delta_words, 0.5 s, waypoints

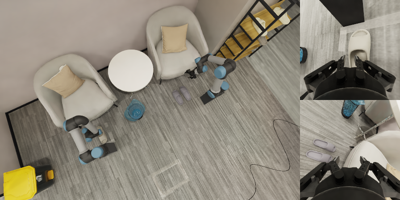R 501 1948 846, -59 81 3, -63 -49 61, 72. L -741 2354 89, 49 87 -10, -80 40 -45, 32. Camera 1869, 0 97 25, 100 0 0

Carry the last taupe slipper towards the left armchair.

R right 173 down 3 away 157 tipnear 8 cw 33 tipright 1 close 1 L open 1
